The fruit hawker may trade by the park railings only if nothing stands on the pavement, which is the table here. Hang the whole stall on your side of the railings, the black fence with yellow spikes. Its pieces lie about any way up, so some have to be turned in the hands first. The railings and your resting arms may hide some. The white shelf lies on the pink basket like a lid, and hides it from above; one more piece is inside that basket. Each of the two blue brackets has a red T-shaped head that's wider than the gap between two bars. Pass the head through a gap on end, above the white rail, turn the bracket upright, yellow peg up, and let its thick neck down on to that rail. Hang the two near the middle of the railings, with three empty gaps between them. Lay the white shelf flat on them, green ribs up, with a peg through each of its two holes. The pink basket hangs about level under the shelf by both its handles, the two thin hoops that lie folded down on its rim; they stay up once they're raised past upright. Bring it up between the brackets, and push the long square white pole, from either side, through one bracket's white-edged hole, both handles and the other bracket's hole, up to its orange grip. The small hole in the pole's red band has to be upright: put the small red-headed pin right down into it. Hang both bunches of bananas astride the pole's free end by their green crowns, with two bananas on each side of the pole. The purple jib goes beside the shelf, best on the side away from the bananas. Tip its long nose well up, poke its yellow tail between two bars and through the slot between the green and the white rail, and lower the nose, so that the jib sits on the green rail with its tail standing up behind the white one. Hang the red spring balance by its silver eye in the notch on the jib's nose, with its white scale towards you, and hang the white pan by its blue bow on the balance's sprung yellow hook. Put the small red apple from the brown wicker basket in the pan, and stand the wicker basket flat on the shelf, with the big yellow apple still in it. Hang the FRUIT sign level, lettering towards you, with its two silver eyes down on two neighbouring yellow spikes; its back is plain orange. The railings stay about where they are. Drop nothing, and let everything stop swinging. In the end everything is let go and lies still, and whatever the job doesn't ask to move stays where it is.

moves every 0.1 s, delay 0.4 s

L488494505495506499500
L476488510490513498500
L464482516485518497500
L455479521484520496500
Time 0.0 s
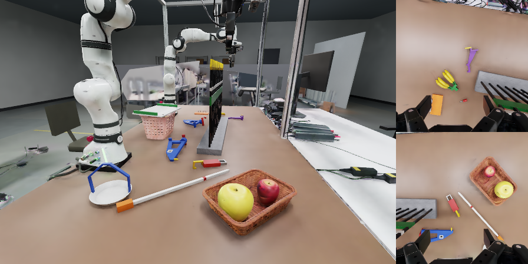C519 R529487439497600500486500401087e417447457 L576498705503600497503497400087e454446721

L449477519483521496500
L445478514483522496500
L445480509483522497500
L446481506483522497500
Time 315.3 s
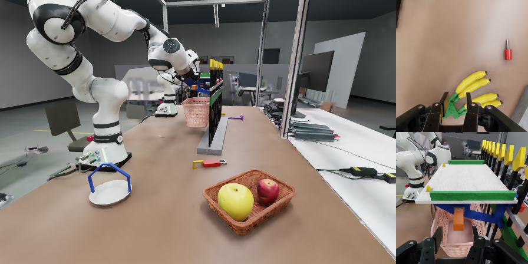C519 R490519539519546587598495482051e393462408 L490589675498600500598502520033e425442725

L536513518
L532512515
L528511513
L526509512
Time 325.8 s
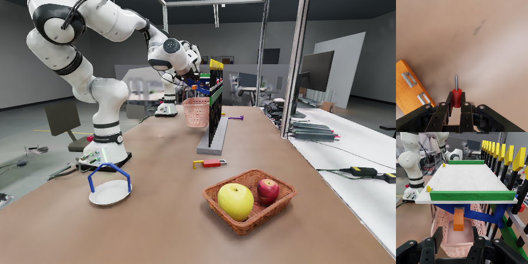C519 R490519539519546587598495481052e393462408 L523603773495600498565505576016e462450730

L508510514501499497490
L508509514501499497490
L508509514501499497490
L507508514501498496490
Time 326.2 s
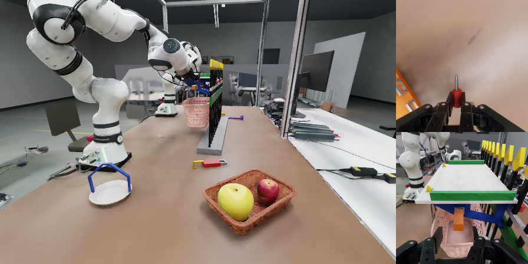C519 R490519539519546587598495481052e393462408 L522606778496600499561503579016e465452731

L508507511501499497490
L508506508501500497490
L508505506
L508504505
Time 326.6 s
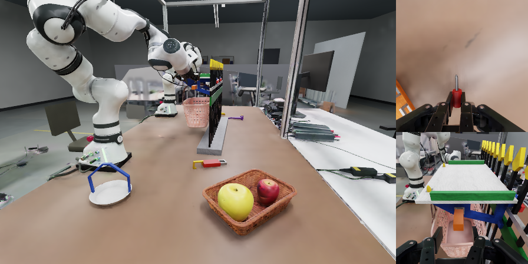C519 R490519539519546587598495481052e393462408 L522607781497600499559502581016e466453732

L508504505
L508504505
L506504505
L504503504
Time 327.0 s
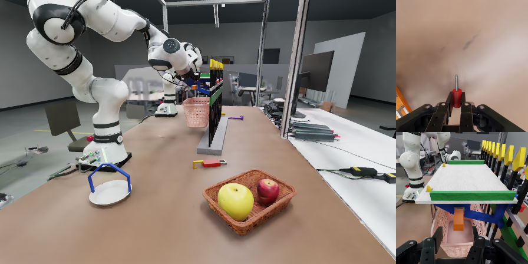C519 R490519539519546587598495481052e393462408 L522608782497600500558502581016e467453732

L502502502
hold
hold
hold
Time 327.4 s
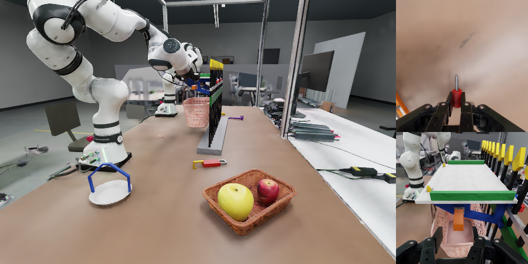C519 R490519539519546587598495481052e393462408 L524609783499600500559500581016e468454733

hold
hold
L499506499
L499513498
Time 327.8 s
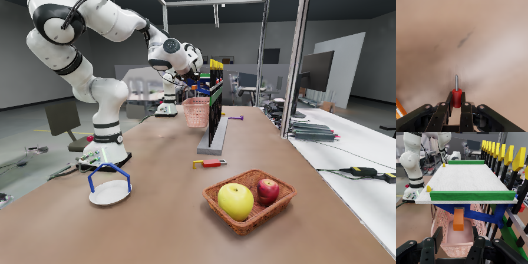C519 R490519539519546587598495481052e393462408 L524609784500600500559500581016e469455733

L498517499
L498519500
L498514501
L500508501
L501503501
L502501501
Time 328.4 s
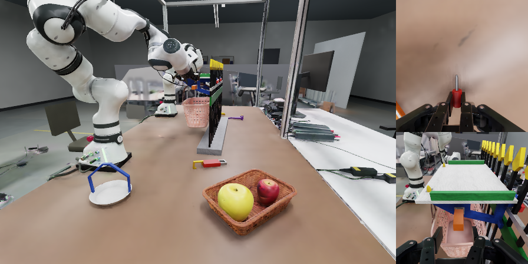C519 R490519539519546587598495481052e393462408 L524612783500600500559500581016e471456733

L501500501500500499518
L500501501500500499518
L500501500500500500518
L499501500500500500510
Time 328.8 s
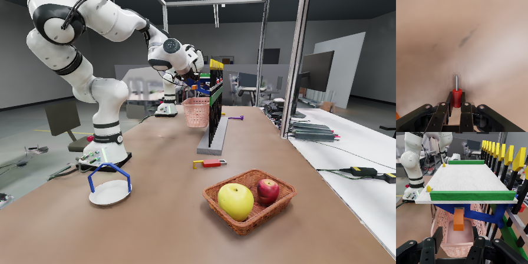C519 R490519539519546587598495481052e393462408 L523614783500600500559500581016e473457734

hold
hold
hold
hold
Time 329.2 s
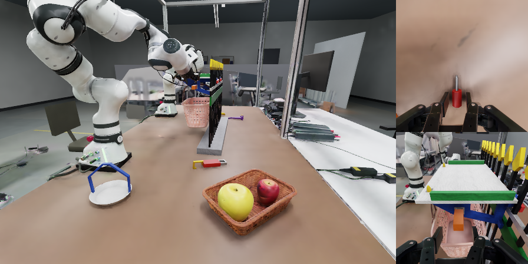C519 R490519539519546587598495481052e393462408 L524614783500600500559500581033e473457734

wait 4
L500492500
L500485500
L499468500
L499450499
L498455495
L495466491
L491481489497499501500
L488491490498499502500
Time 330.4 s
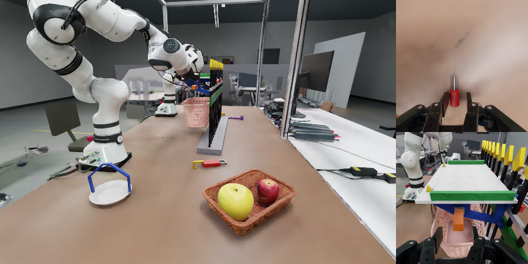C519 R490519539519546587598495481052e393462408 L524612785501600502560498580034e471456734

L489495491498499503500
L491495492499499503500
L493494494
L496494496
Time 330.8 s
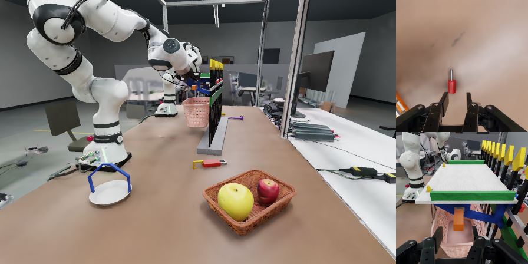C519 R490519539519546587598495481052e393462408 L526603785503600501560498580034e464452733

L498496497
L499498499
hold
hold
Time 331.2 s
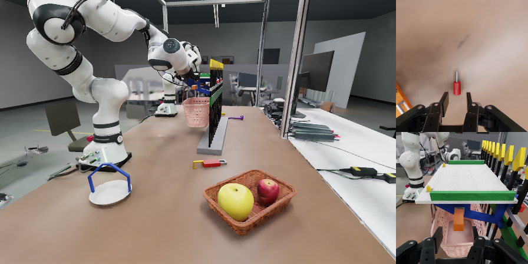C519 R490519539519546587598495481052e393462408 L524603784500600500559500581034e463451732

hold
hold
hold
hold
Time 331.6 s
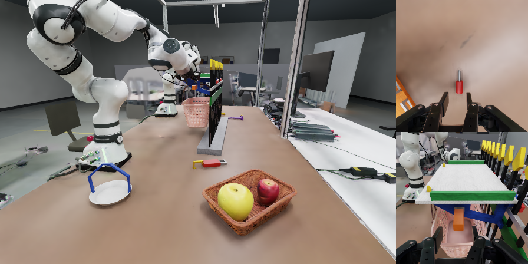C519 R490519539519546587598495481052e393462408 L523601783500600500559500581034e462450732

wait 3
L505501498505500506500
L509501495509501512500
L514501493513501517500
L519502493515500520500
L520503496517500521500
L520504499518500521500
L520504501518500522500
L520504502518500522500
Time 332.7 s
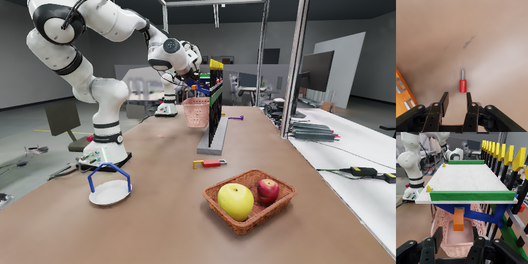C519 R490519539519546587598495481052e393462408 L525601779487599509560501580034e465452727

L517504505514500516500
L517504505513501514500
L514504504512501514500
L513502503511500514500
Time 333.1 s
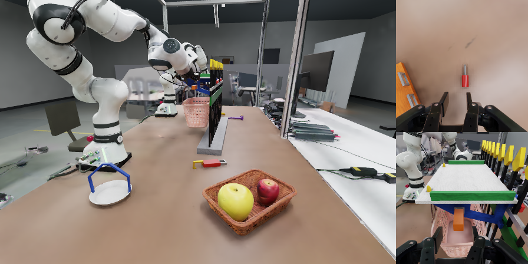C519 R490519539519546587598495481052e393462408 L528600776469593522560502580034e473457720

L512503501508500510500
L513504499508500509500
L511504498508501510500
L512504497508501511500
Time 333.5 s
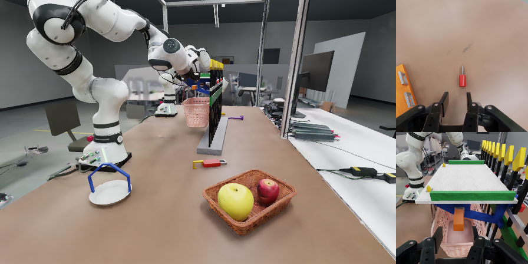C519 R490519539519546587598495481052e393462408 L531600775456584533560501580034e482464713

L512505495508501511500
L511506496506500508500
L508507497504500505500
L506507499501500503500
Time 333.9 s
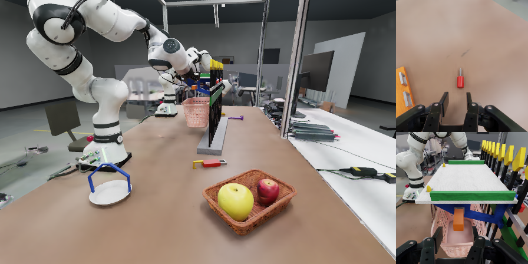C519 R490519539519546587598495481052e393462408 L533600775448576539560500580034e487470709

L504505499
L503504498
L502504498
L502505498
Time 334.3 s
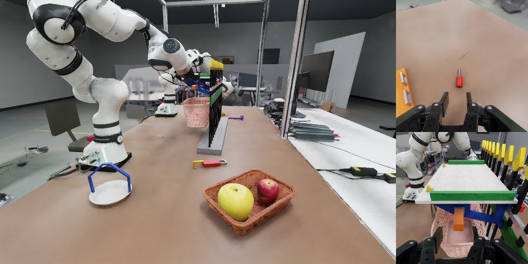C519 R490519539519546587598495481052e393462408 L535600775444570544561499579034e490475706

L501505498
L501504499
L501502499
L500501499
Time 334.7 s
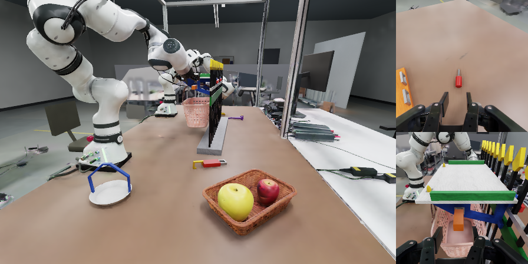C519 R490519539519546587598495481052e393462408 L536600775443569544561499579034e491476706

hold
hold
hold
hold
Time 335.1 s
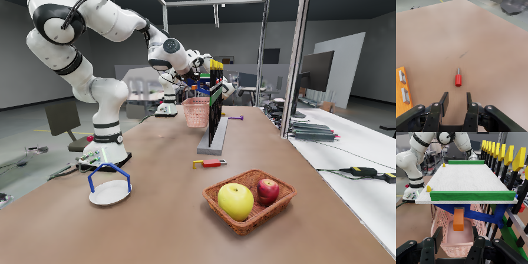C519 R490519539519546587598495481052e393462408 L536601775442569544560500580034e492477707

hold
hold
hold
hold
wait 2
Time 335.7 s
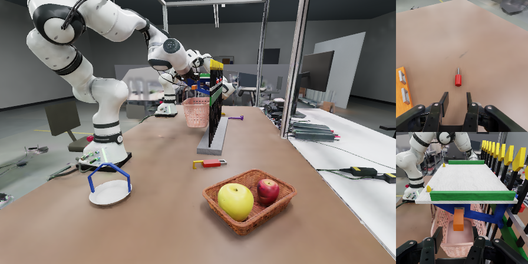C519 R490519539519546587598495481052e393462408 L536601775442569544561500579034e492477707

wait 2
L490507507
L480515514
L473522520
L471527524
L474527523
L478525521
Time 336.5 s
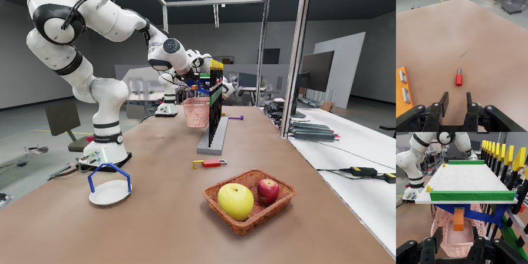C519 R490519539519546587598495481052e393462408 L534602775442569543560501580034e492477707

L484521518502502498500
L487518516502502498500
L493512512502502498500
L497508510502502499500
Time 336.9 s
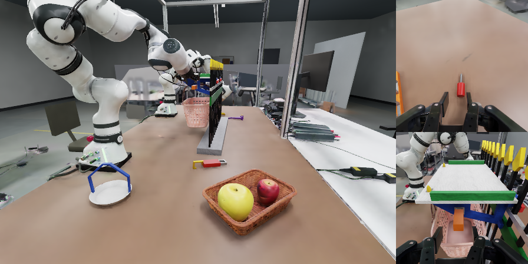C519 R490519539519546587598495481052e393462408 L526609780441569541559502581034e493478709

L499505508502502499500
L501504507502502498500
L501503507502502498500
L501503507502502498500
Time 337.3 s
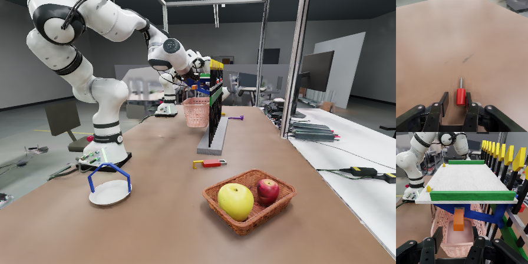C519 R490519539519546587598495481052e393462408 L523613782441569541558502581034e494479709

L500503506502502499466
L499501505502502500466
L499500503502501500469
L499501501501501500479
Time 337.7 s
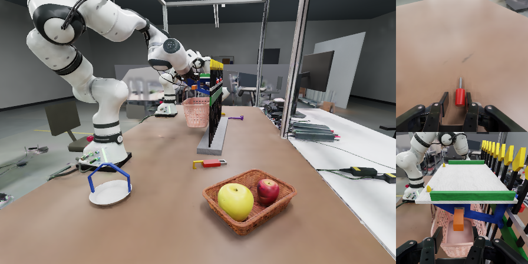C519 R490519539519546587598495481052e393462408 L523613783442570541559502581034e494479709

L499501500501500500484
L500501500501500500484
L500501499501500500484
hold
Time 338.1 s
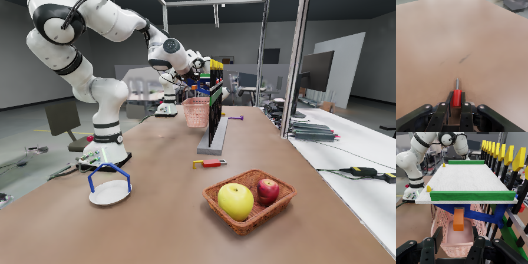C519 R490519539519546587598495481052e393462408 L523613784442570543560501580016e494479709

hold
hold
hold
L501495498
